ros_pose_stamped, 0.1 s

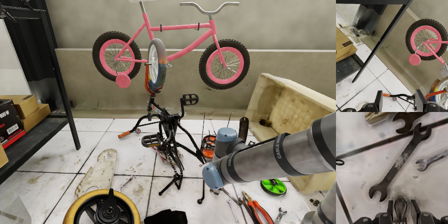R 379 -327 21, 0 0 -100, -87 50 0, 28. L 444 283 736, 84 4 -55, 38 -76 52, 48. Camera -127 -11 705, 88 -15 -45, -17 -99 0
right_pose: {position: {x: 0.3793, y: -0.3271, z: 0.0207}, orientation: {x: 0.500, y: -0.866, z: 0.001, w: 0.000}}
right_gripper: {position: 0.0276}
left_pose: {position: {x: 0.4442, y: 0.2828, z: 0.7363}, orientation: {x: 0.823, y: 0.310, z: 0.453, w: 0.148}}
left_gripper: {position: 0.0482}

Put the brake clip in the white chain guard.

right_pose: {position: {x: 0.3793, y: -0.3271, z: 0.0192}, orientation: {x: 0.500, y: -0.866, z: 0.000, w: 0.001}}
right_gripper: {position: 0.0249}
